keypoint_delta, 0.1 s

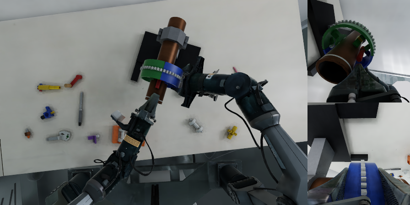R 79 550 88, -57 80 19, -30 1 -95, 56. L -2 488 25, 44 18 88, 1 -98 20, 0. Camera 696, -1 100 2, 100 1 0

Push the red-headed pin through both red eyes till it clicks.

R500500500487500461512500540 L502500504501498500501498500
